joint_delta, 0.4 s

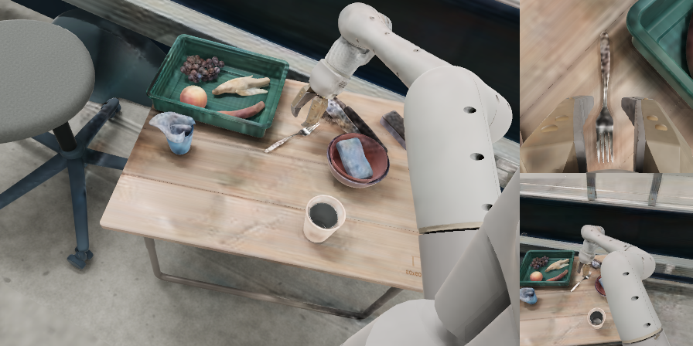R joints 15 68 32 36 -1 88 -102, 678 94 75, -33 35 -87, 73 69 0, 45. Camera -64 182 859, 57 -1 -82, 16 -98 12

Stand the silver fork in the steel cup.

R507503468511530488481499
